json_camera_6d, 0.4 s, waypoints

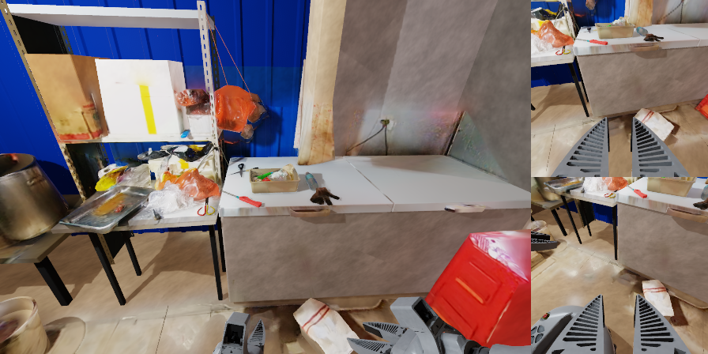R 233 385 520, -38 41 83, 83 -24 50, 53. L -38 385 559, 12 16 98, 99 7 -13, 37. Base. Camera 662, 1 -90 -44
{"right": {"position": [0.233, 0.385, 0.520], "rotation": [-0.404, -0.881, 0.247, 0.830, -0.240, 0.503], "gripper": 0.053}, "left": {"position": [-0.038, 0.385, 0.559], "rotation": [0.088, -0.984, 0.155, 0.989, 0.068, -0.132], "gripper": 0.037}, "base": [0.000, 0.000, 0.000]}

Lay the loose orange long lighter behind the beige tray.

{"right": {"position": [0.233, 0.385, 0.520], "rotation": [-0.404, -0.881, 0.247, 0.830, -0.239, 0.504], "gripper": 0.054}, "left": {"position": [-0.038, 0.385, 0.559], "rotation": [0.088, -0.984, 0.154, 0.989, 0.067, -0.133], "gripper": 0.038}, "base": [0.013, 0.000, 0.004]}
